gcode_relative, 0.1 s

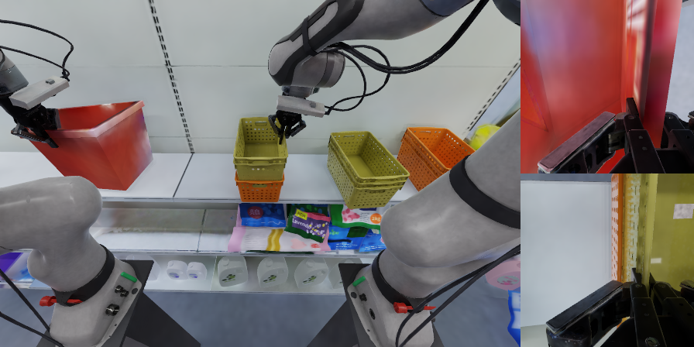R 423 -115 202, -7 18 -98, 0 98 18, 5. L 332 597 253, 3 -2 -100, -100 8 -3, 15. Camera -208 -53 638, 73 2 -69, 2 -100 -1

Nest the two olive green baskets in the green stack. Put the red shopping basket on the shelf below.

T1 G91 G1 X-0.4 Y0.1 Z-0.2 A0.0 B0.0 C0.0 S0.0
T2 G91 G1 X0.0 Y0.0 Z0.0 A0.0 B0.0 C0.0 S0.0
